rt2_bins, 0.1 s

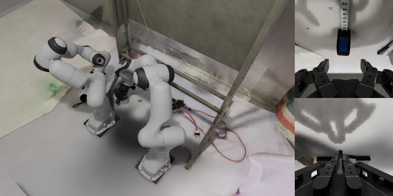R 142 255 51, -70 1 -71, -2 -100 0, 6. L 49 492 93, -82 0 -57, 0 -100 1, 64. Camera -428 -495 1383, 45 36 -82, 63 -78 0

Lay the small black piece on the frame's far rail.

0 128 127 129 128 128 128 255 128 128 128 128 128 128 63
